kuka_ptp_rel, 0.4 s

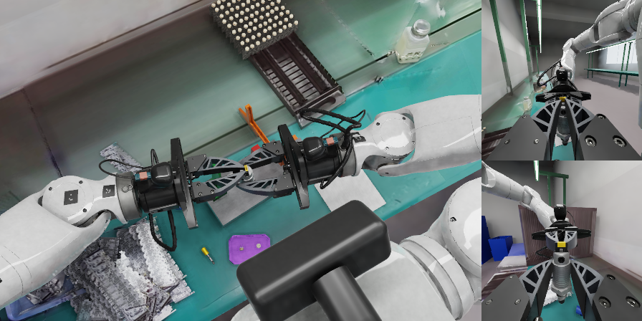R joints -11 -9 -40 -125 53 -37 16, 265 -46 302, 27 96 0, 96 -27 -1, 24. L joints 2 -38 34 -106 -75 -35 -45, 268 -36 338, -26 -97 -1, -97 26 -3, 15. Camera 37 84 1071, 31 -17 -93, -48 -88 0

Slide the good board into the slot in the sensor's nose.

R: PTP_REL {A1 0.00, A2 -0.01, A3 0.00, A4 -0.09, A5 0.00, A6 0.00, A7 0.00}
R: GRIP(0.0)
L: PTP_REL {A1 0.05, A2 0.18, A3 -0.02, A4 -0.15, A5 0.12, A6 0.04, A7 0.00}
L: GRIP(30.5)
